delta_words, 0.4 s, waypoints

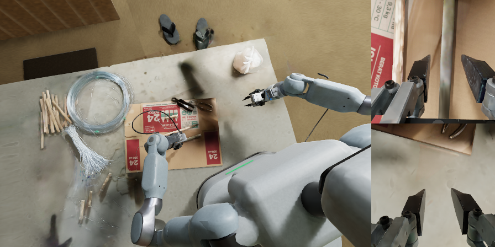R 337 1115 302, -52 86 -5, -32 -14 94, 31. L -29 1202 93, 34 93 13, 37 -1 -93, 35. Camera 1262, 0 99 16, 100 0 0

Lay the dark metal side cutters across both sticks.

R right 0 tipaway 0 open 1 L left 2 up 34 away 43 tipaway 4 ccw 27 tipright 7 open 11
